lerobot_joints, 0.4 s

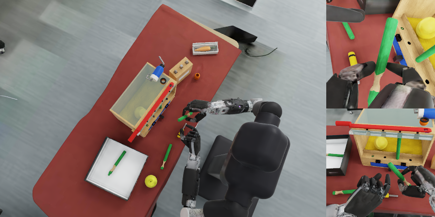R joints -7 -21 24 -123 42 42 24, 330 -93 128, 52 60 -61, 85 -42 30, 16, tips 19 18 141, 20 61 144, 4 36 87, -12 31 84, -31 30 83. L joints -32 24 -63 -103 -124 36 -1, 309 -30 171, 82 -57 -3, -43 -66 62, 27, tips 14 20 140, 13 70 146, 15 37 84, 30 31 80, 47 27 75. Camera 324 192 1409, 10 -21 -97, -91 -42 0
{"right_j1.pos": -6.9, "right_j2.pos": -21.4, "right_j3.pos": 24.1, "right_j4.pos": -122.8, "right_j5.pos": 41.5, "right_j6.pos": 42.2, "right_j7.pos": 23.9, "right_grip.pos": 16, "right_thumb_x.pos": 19.0, "right_thumb_y.pos": 17.7, "right_thumb_z.pos": 140.7, "right_index_x.pos": 20.0, "right_index_y.pos": 60.5, "right_index_z.pos": 144.3, "right_middle_x.pos": 4.2, "right_middle_y.pos": 36.0, "right_middle_z.pos": 87.4, "right_ring_x.pos": -12.2, "right_ring_y.pos": 30.9, "right_ring_z.pos": 84.3, "right_little_x.pos": -30.7, "right_little_y.pos": 30.2, "right_little_z.pos": 82.5, "left_j1.pos": -31.8, "left_j2.pos": 23.8, "left_j3.pos": -62.9, "left_j4.pos": -103.1, "left_j5.pos": -123.7, "left_j6.pos": 35.6, "left_j7.pos": -0.7, "left_grip.pos": 26, "left_thumb_x.pos": 13.7, "left_thumb_y.pos": 19.7, "left_thumb_z.pos": 140.0, "left_index_x.pos": 12.7, "left_index_y.pos": 69.7, "left_index_z.pos": 145.8, "left_middle_x.pos": 14.5, "left_middle_y.pos": 37.0, "left_middle_z.pos": 84.0, "left_ring_x.pos": 29.7, "left_ring_y.pos": 30.7, "left_ring_z.pos": 79.9, "left_little_x.pos": 46.6, "left_little_y.pos": 26.9, "left_little_z.pos": 74.9}

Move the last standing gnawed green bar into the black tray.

{"right_j1.pos": -6.2, "right_j2.pos": -19.4, "right_j3.pos": 22.9, "right_j4.pos": -122.9, "right_j5.pos": 44.2, "right_j6.pos": 40.9, "right_j7.pos": 26.2, "right_grip.pos": 0, "right_thumb_x.pos": 19.0, "right_thumb_y.pos": 16.9, "right_thumb_z.pos": 140.8, "right_index_x.pos": 20.0, "right_index_y.pos": 60.6, "right_index_z.pos": 144.3, "right_middle_x.pos": 4.2, "right_middle_y.pos": 36.0, "right_middle_z.pos": 87.4, "right_ring_x.pos": -12.2, "right_ring_y.pos": 30.9, "right_ring_z.pos": 84.3, "right_little_x.pos": -30.7, "right_little_y.pos": 30.2, "right_little_z.pos": 82.5, "left_j1.pos": -34.2, "left_j2.pos": 20.5, "left_j3.pos": -62.5, "left_j4.pos": -99.2, "left_j5.pos": -123.6, "left_j6.pos": 35.5, "left_j7.pos": 1.1, "left_grip.pos": 34, "left_thumb_x.pos": 13.7, "left_thumb_y.pos": 20.5, "left_thumb_z.pos": 139.9, "left_index_x.pos": 12.7, "left_index_y.pos": 69.6, "left_index_z.pos": 145.8, "left_middle_x.pos": 14.5, "left_middle_y.pos": 37.0, "left_middle_z.pos": 84.0, "left_ring_x.pos": 29.7, "left_ring_y.pos": 30.7, "left_ring_z.pos": 79.9, "left_little_x.pos": 46.6, "left_little_y.pos": 26.9, "left_little_z.pos": 74.9}
